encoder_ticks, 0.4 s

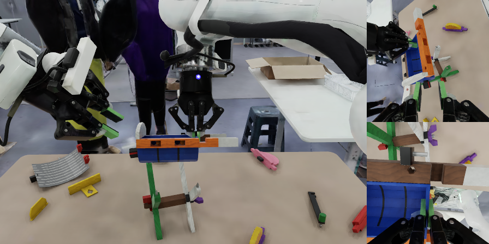R joints 37 25 -6 -67 16 72 29, 456 -35 249, -42 1 -91, 9 -99 -6, 5. L joints -25 -47 -6 -149 -38 139 98, 358 119 345, 36 -62 -70, -84 10 -53, 31. Camera -90 -28 567, 90 3 -44, 3 -100 -2
2467,2337,1979,1282,2230,2863,2373,5,1763,1513,1976,358,1620,3632,3158,31

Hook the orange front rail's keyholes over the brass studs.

2514,2228,1977,1088,2122,3094,2301,0,1763,1512,1976,358,1620,3631,3158,30
